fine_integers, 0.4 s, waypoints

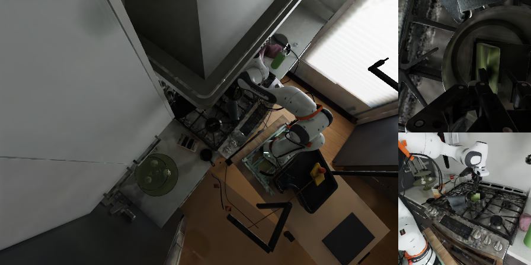R 513 1 190, -7 14 -99, 88 47 0, 23. Camera 247 560 1503, 14 -11 -98, -62 -78 0
51321,76,18990,-15499,-25745,-1242,2252

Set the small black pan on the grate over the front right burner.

51428,77,19362,-15491,-25751,-1240,2233
